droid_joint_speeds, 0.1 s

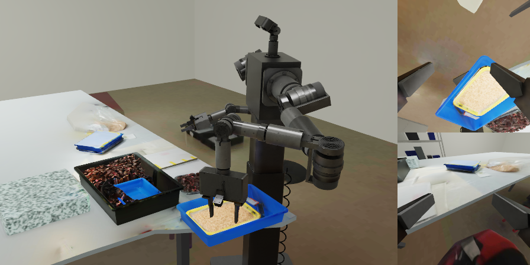R joints 62 -73 -76 -120 28 24 -6, 379 -421 90, 94 0 -33, -1 -100 -3, 80. L joints -72 -11 75 -125 -79 95 -88, 321 644 154, -3 3 -100, 83 -55 -4, 80. Camera 528 1773 863, -10 -93 -34, -99 11 0

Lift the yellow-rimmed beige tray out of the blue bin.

[0.00, 0.00, 0.00, 0.00, 0.00, 0.00, 0.00, 0.01, 0.98, 0.32, -0.81, -0.05, -0.13, -0.19, 0.13, 0.00]
